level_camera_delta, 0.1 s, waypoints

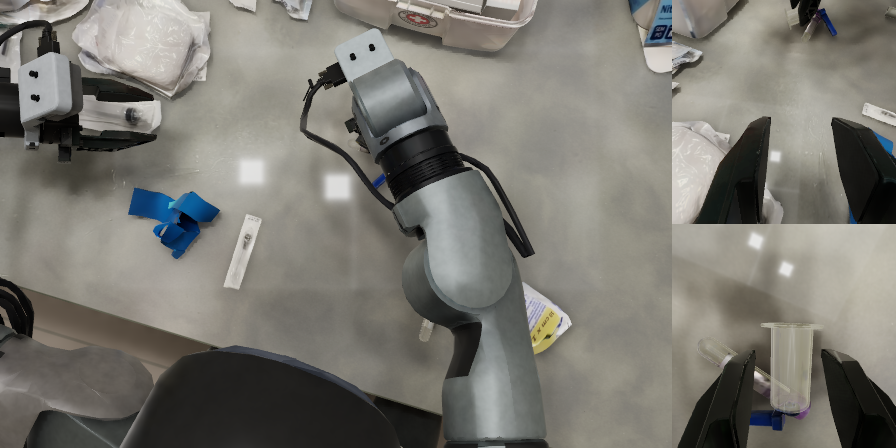R 46 687 162, 4 99 16, 92 -10 38, 35. L -204 603 153, 87 48 5, 8 -4 -100, 35. Camera 714, -2 100 8, 100 2 0

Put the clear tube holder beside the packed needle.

R503504500499499499499 L500500500500500500501
